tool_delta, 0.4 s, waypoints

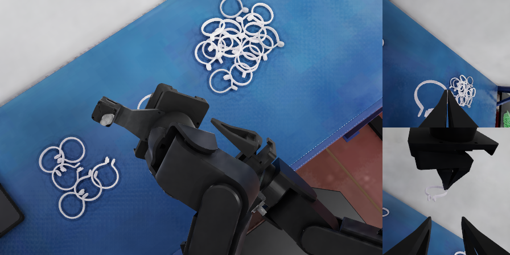R 25 736 187, -76 -29 58, 64 -49 59, 40. L -49 693 229, -26 67 70, 43 -57 70, 1. Base. Camera 885, 0 97 26, 100 0 0

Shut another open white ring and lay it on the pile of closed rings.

R509493511499501502501 L495510496497503491499 B500500500
